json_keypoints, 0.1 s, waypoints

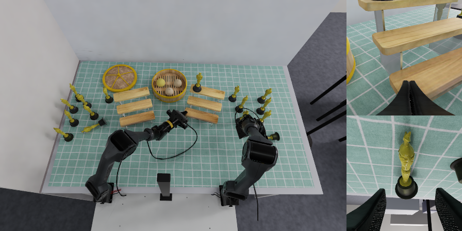R 295 -508 79, 8 -62 -78, 99 16 -2, 56. L 416 -96 70, 69 -66 -28, -69 -72 0, 0. Camera -89 -18 1022, 46 -1 -89, 2 -100 2
{"right": {"points": [284.6, -433.6, 172.3, 257.0, -514.2, 79.6, 332.4, -502.2, 78.2]}, "left": {"points": [332.5, -16.2, 103.4, 408.7, -103.1, 69.6, 422.5, -88.6, 69.6]}}

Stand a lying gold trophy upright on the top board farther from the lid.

{"right": {"points": [284.4, -443.0, 139.6, 254.7, -521.7, 45.7, 331.0, -510.8, 44.1]}, "left": {"points": [328.6, -12.2, 85.5, 402.1, -96.7, 41.3, 416.0, -82.2, 41.2]}}
